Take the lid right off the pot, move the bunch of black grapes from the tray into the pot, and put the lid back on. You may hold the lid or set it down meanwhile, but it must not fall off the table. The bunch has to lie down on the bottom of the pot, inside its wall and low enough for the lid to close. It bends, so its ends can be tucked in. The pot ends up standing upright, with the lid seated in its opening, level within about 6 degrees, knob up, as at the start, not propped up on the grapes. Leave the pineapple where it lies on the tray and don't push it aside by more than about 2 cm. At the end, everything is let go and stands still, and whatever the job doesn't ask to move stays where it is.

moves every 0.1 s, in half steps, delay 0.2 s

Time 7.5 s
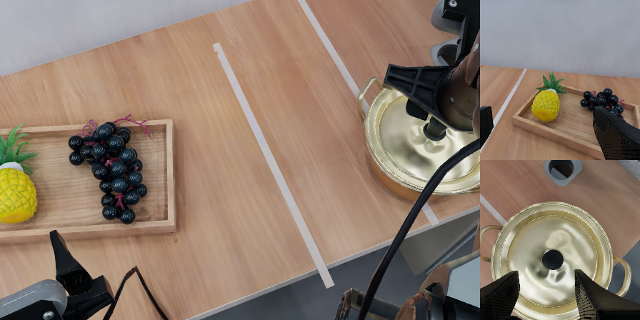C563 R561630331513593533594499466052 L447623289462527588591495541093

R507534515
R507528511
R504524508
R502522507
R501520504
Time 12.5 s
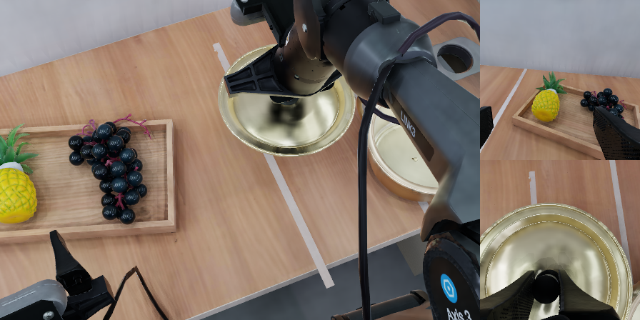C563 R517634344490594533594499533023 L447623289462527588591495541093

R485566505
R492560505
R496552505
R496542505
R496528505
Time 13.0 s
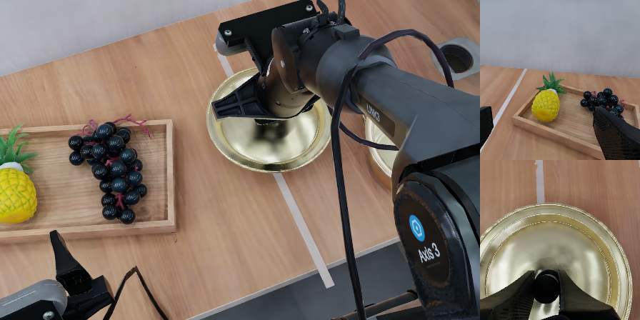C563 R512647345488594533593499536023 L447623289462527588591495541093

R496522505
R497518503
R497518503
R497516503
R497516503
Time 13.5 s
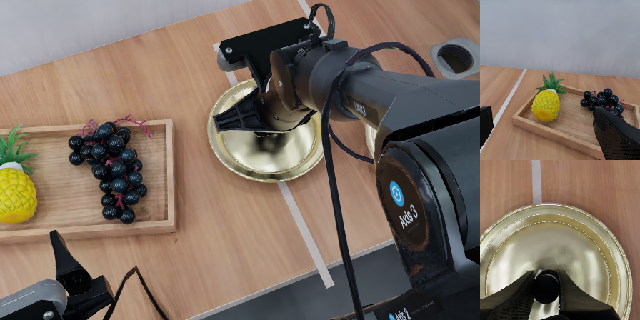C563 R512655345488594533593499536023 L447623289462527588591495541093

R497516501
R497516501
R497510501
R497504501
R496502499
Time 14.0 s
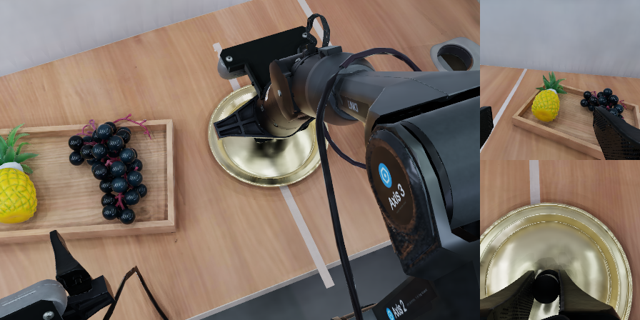C563 R512658345488593534593499536023 L447623289462527588591495541093

R499504497
R499504497
hold
R499502497
R499502497
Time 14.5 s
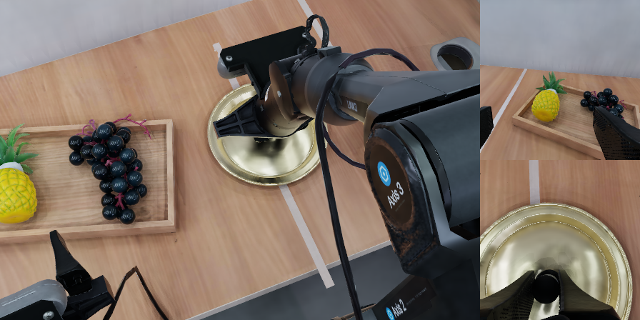C563 R512658345488593534593499536023 L447623289462527588591495541093

R499502497
R499502497
R499502497
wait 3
R499502497500500500524
R499502497500500500524
R500500500500500500515
R501496504
R500494506
R500494506
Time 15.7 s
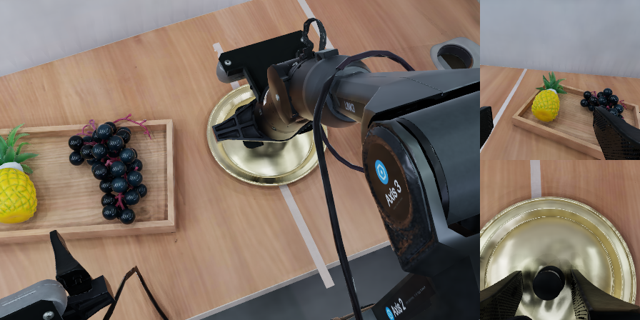C563 R512659344488594533593499536045 L447623289462527588591495541093

R500494506
R489452500496496499540
R479410494492494499540
R452392478486492497531
R430396464484494498512
R423428455484496498500
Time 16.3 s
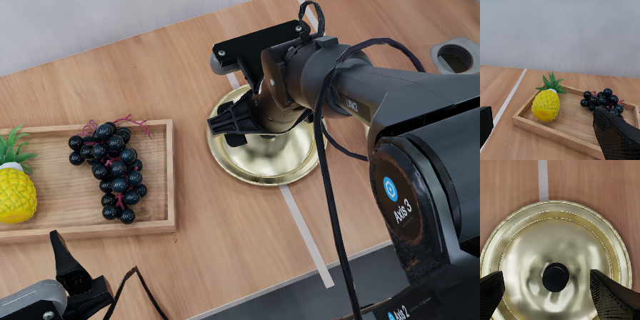C563 R510653343489595529592499539084 L447623289462527588591495541093

R426454452487498500500
R433470456490498498500
R431476460492498499500
R429480461490498498500
R429482461490498498500
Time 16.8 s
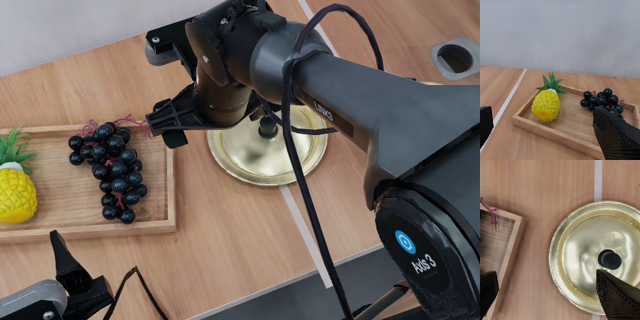C563 R493642334489598518590502543091 L447623289462527588591495541093

R429484461490498498500
R429484461490498498500
R433484463492498499500
R452486474493498502500
R461486477493500502500
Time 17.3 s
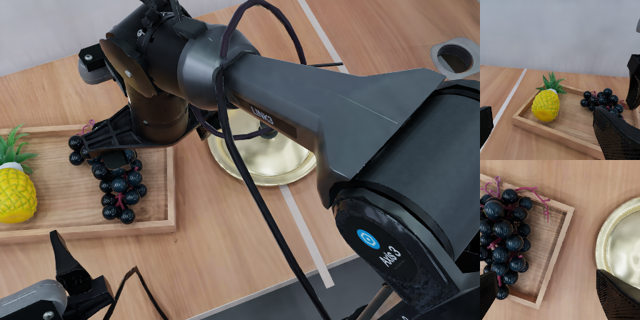C563 R478640326491599511589503546091 L447623289462527588591495541093

R463486478493500502500
R464486481493500502500
R466488481495500502500
R474488484
R477488487496502501500
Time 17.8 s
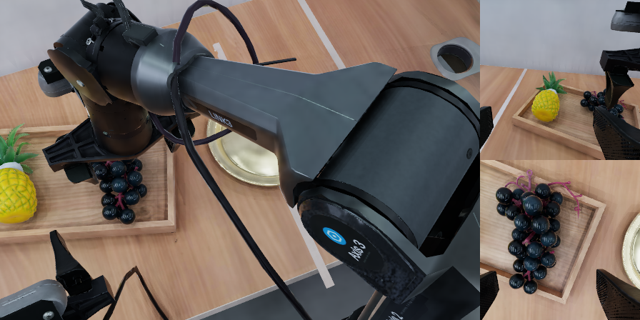C563 R470640321491599507588504547091 L447623289462527588591495541093

R481486489
R483486489495500502500
R483486489
R482488491
R488488493
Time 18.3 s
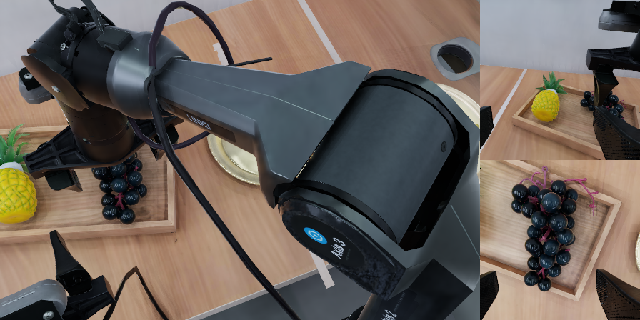C563 R466640319492600505588504547091 L447623289462527588591495541093

R492488497
R494488498
R496488499
R496488499
R496488499
R496488499
R496488499
R496490499
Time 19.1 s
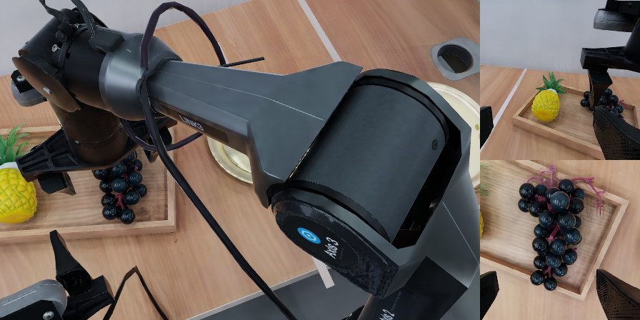C563 R465639318492600505588505548091 L447623289462527588591495541093

R498494499
R500496500
hold
hold
hold
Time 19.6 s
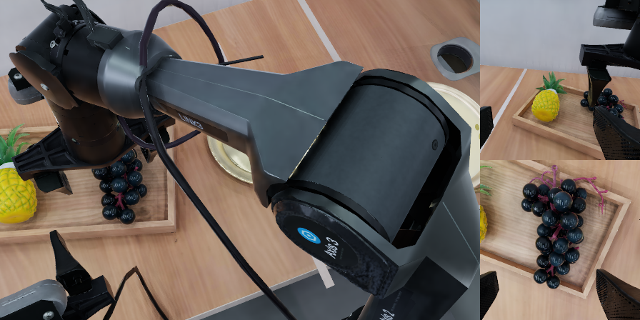C563 R464639318491600504588506547091 L447623289462527588591495541093

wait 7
R494518523498506499500
R487534548498514499500
R483544560498518499500
R487556548500514500500
R489558530502508501500
R491554518
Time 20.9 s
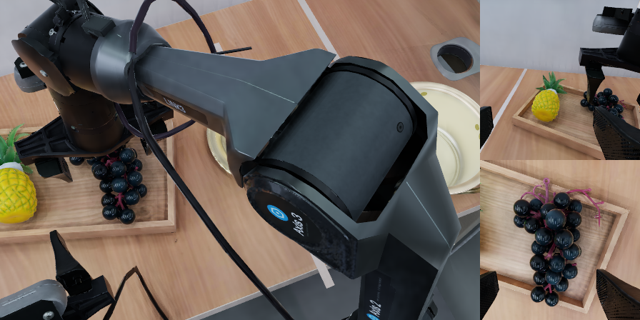C563 R463643324492600503591506542091 L447623289462527588591495541093

R498540512
R501536509
R502534507
R502534505
R503532503
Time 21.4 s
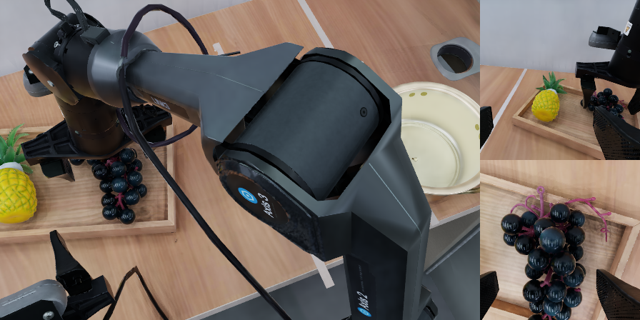C563 R461650326491599504592507540091 L447623289462527588591495541093

R503530503
R502530505
R503530503
R503528503
R505522504
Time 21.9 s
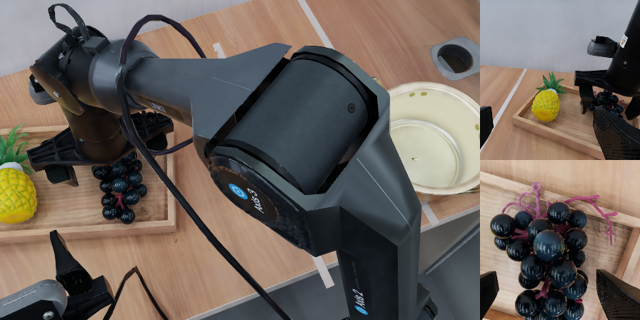C563 R461654326491599504592507540091 L447623289462527588591495541093

R503516503
R503512503
R503512503
R503512503
R503512503
R503512503
R503512503
R503510503
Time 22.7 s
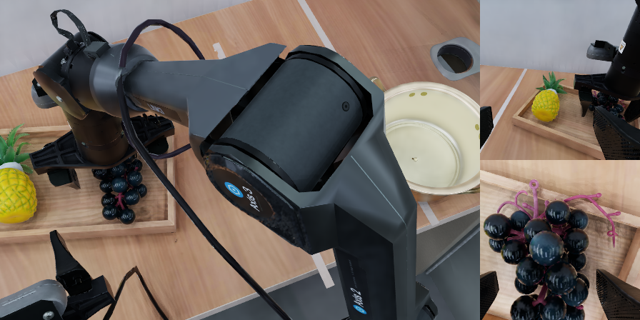C563 R461656326491599504592507540091 L447623289462527588591495541093

R503506503
R503502503
hold
hold
hold
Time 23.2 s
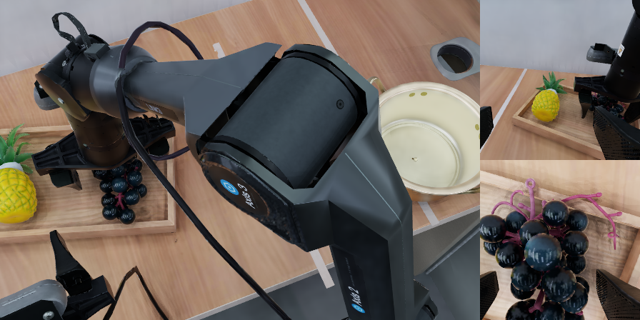C563 R461657327491600504592507539091 L447623289462527588591495541093

R502500501500498500495
R502500501500498500495
R500500500500500500490
R500500500500500500490
R500500500500500500490
R498500499500498500490
R498500499500498500490
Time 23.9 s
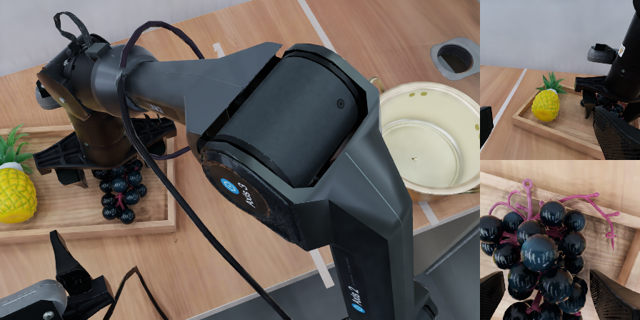C563 R462657327491600504592506539078 L447623289462527588591495541093

R500500500500500500490
R498500499500500500490
R498500499500500500490
R498500499500498500490
R498500499500498500490
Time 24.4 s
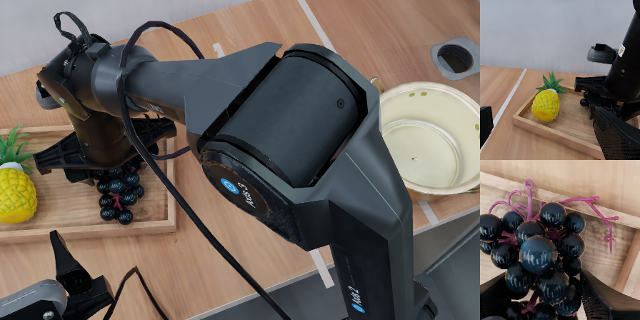C563 R462657327491600504592506539061 L447623289462527588591495541093

R498500499500498500490
R498500499500500500495
R500500500500500500495
R504452499503500503495
R506404500506498506505
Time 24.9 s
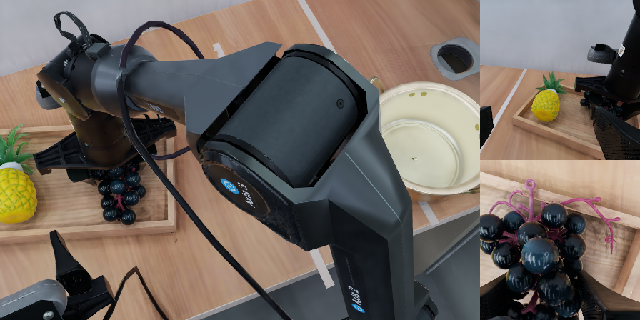C563 R462657327491600504592506539057 L447623289462527588591495541093

R529380502507504509500
R545374506509508512500
R557404506505522508500
R560434505501536504500
R570460500497546501500
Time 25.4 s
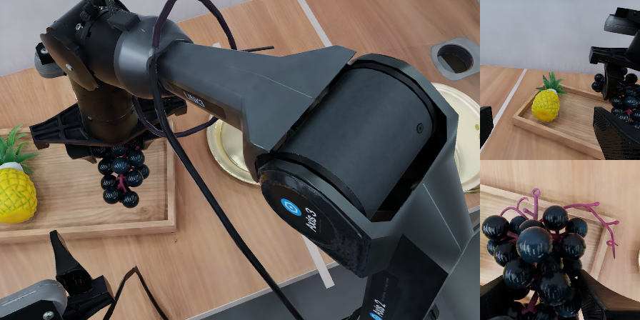C563 R466641327487599508593510536057 L447623289462527588591495541093

R577472500497548501500
R584480503497548501500
R588486504499548504500
R563490502499534502500
R561490501499532502500
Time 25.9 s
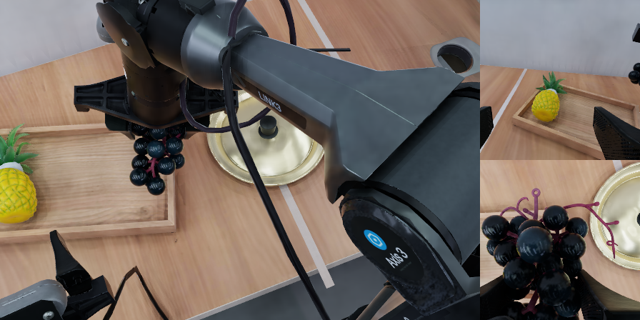C563 R481634328488599511599511505057 L447623289462527588591495541093

R569490504499536502500
R556490503499528502500
R563492504499532502500
R571492503499536502500
R557492502499530502500
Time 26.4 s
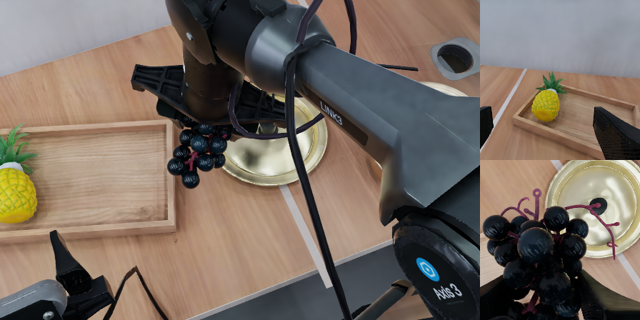C563 R493633329490599512598512481057 L447623289462527588591495541093

R561492501499532502500
R571492503499536502500
R559494500499528502500
R562494499499532502500
R570494500499536502500
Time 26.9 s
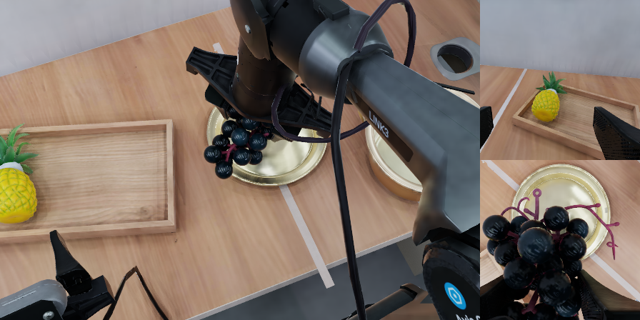C563 R508633331493599514589513457057 L447623289462527588591495541093

R556492499499530502500
R560492498497532501500
R570494500497536503500
R556494499497528501500
R558494498499530502500
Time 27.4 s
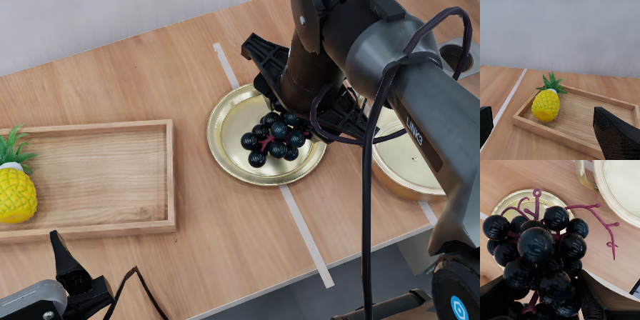C563 R521633332495599515577513437057 L447623289462527588591495541093

R566494499499536504500
R554494498499530504500
R556494497497532503500
R564494500499536504500
R551494499499530504500
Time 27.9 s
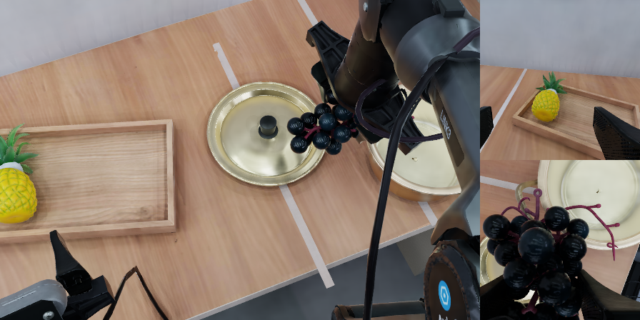C563 R535633333498599514560512421057 L447623289462527588591495541093

R556494503499532504500
R564494506499536504500
R551492506499530504500
R549492505499528504500
R549494505499528504500
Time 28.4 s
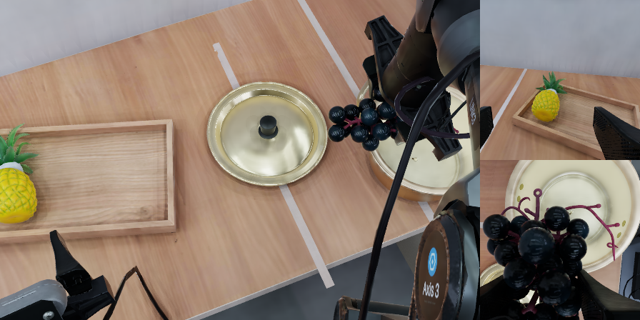C563 R548633333501599513539512409057 L447623289462527588591495541093

R549494507499528504500
R534494506499522504500
R524500504499516504500
R518506504499512502500
R516510504501510503500
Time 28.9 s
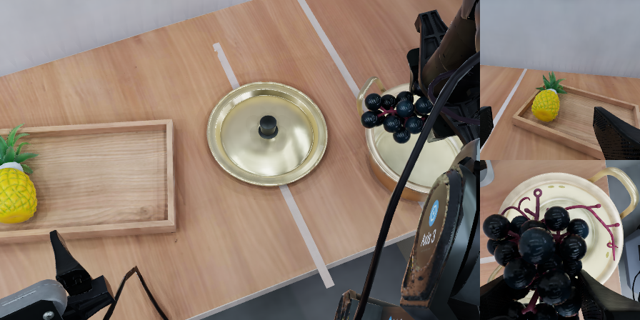C563 R558633334502599512522511403057 L447623289462527588591495541093

R515508505501510503500
R513508505501508503500
R511510506501508503500
R511510506501508503500
R509510505501508503500
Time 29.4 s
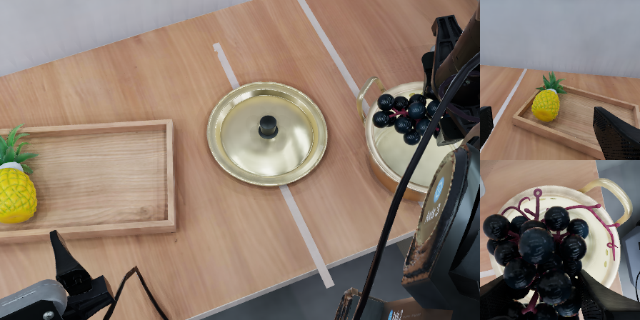C563 R562635334502599511515510402057 L447623289462527588591495541093

R505506504501506503500
R499502504
R497500503
R497500503
R497498503
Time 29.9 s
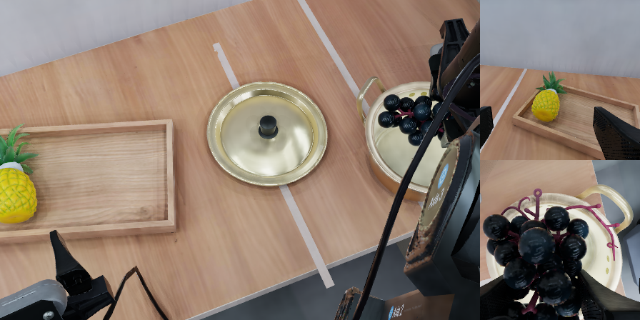C563 R564637334503599510511510401057 L447623289462527588591495541093

R497498503
R497498503
R494500504
R494498504
R497498503
R497498503
R497500503
R497500503
R496524501
R496550501
R496566501500500500500
R497566501499500497500
R499542504
R501536504498500495500
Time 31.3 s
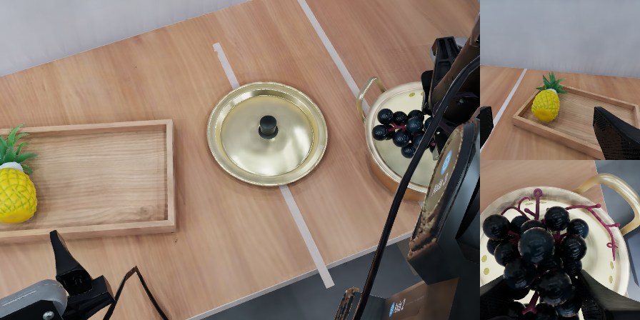C563 R563643333502599510511510401057 L447623289462527588591495541093

R501534504496498494500
R499534502496498494500
R498524499
R497520501
R499518502497498497500
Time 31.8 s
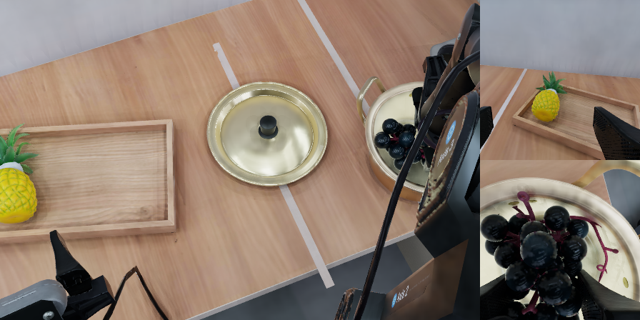C563 R563653333504600508509507401057 L447623289462527588591495541093

R499520502
R498520499495498496500
R498518499
R498518499
R498514499
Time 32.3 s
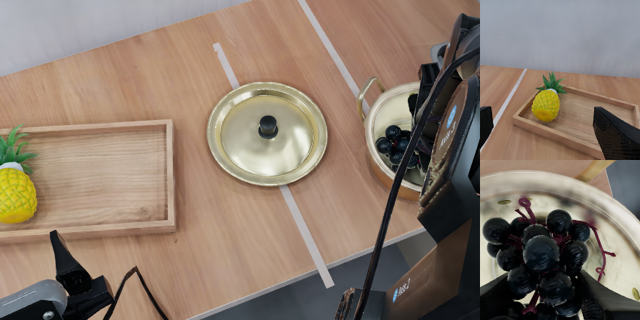C563 R564657334506600506509506401057 L447623289462527588591495541093

R496510499
R496504499
hold
hold
hold
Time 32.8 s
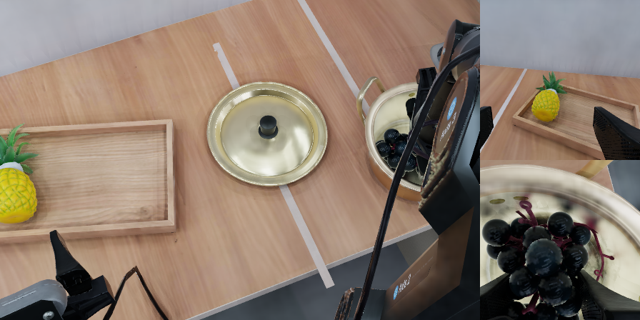C563 R564658334507600506509505401057 L447623289462527588591495541093

hold
hold
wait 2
R500500500498500499519
R500500500498500499519
R500500500498500499511
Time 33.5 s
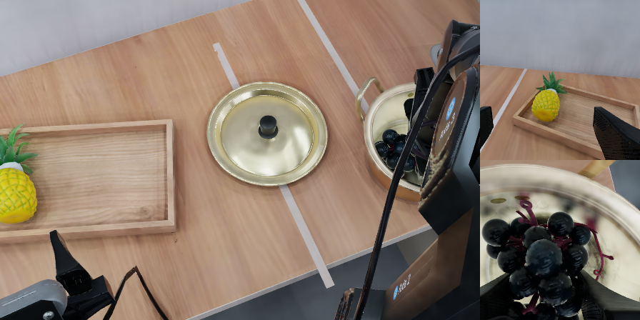C563 R563659334507600506510505401060 L447623289462527588591495541093

hold
hold
hold
R501466503503500503500
R501432503507500505500
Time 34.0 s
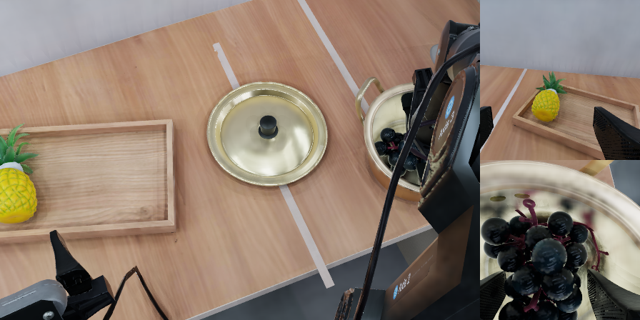C563 R563659334507600505510504401075 L447623289462527588591495541093

R492406504508500507500
R484398503510500508500
R471400502509500510500
R461404501509500510500
R470434502506500506500
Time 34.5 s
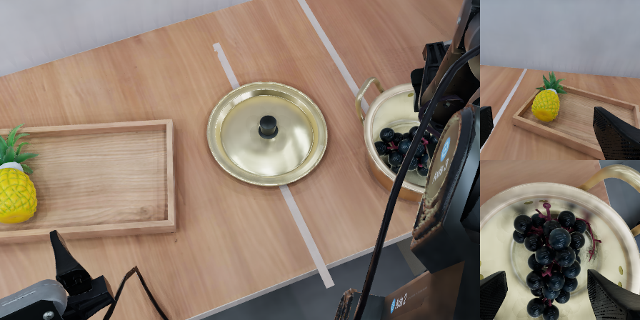C563 R562645334505599509511508401075 L447623289462527588591495541093

R480464501504500506500
R489486500
R495490502
R497490503
R497490503
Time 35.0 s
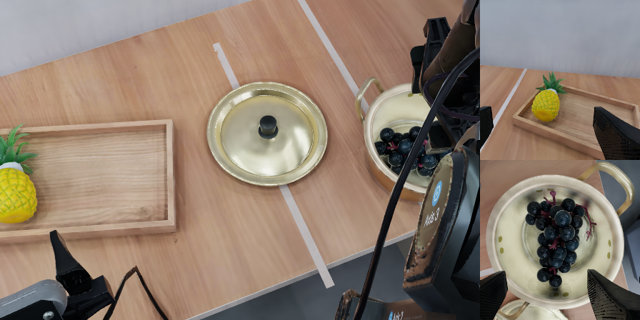C563 R559636334502599510511510401075 L447623289462527588591495541093

R496490505
R496490505
R497490503
R497490503
R497490503
R496490505
R496490505
R499492504
R499494502
R499494502
R499494504
R497494503
R497494501
R499494502
R499494502
R499494504
R497494503
R483496505505484498495
R469496508506468494495
R459498508507456492490
